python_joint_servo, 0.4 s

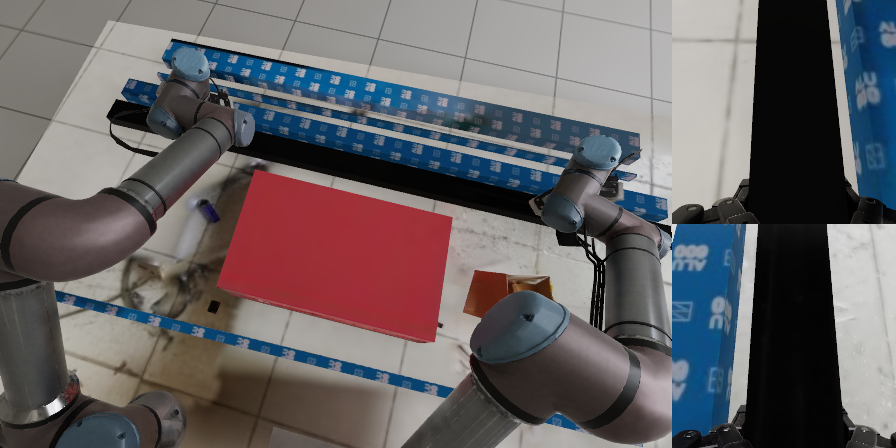R joints 71 -40 67 -123 -107 -111, 778 -529 28, 0 -31 -95, -100 -2 0, 68. L joints 90 -44 72 -118 -71 89, 750 530 31, -1 31 -95, 100 2 0, 69. Camera 277 -36 938, 32 9 -94, 28 -96 0
right.servo_j([1.244, -0.693, 1.165, -2.153, -1.874, -1.929])
right.gripper.move(0.068)
left.servo_j([1.566, -0.763, 1.263, -2.058, -1.245, 1.547])
left.gripper.move(0.069)

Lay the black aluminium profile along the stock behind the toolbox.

right.servo_j([1.244, -0.678, 1.174, -2.176, -1.873, -1.929])
right.gripper.move(0.028)
left.servo_j([1.566, -0.748, 1.271, -2.081, -1.245, 1.548])
left.gripper.move(0.028)
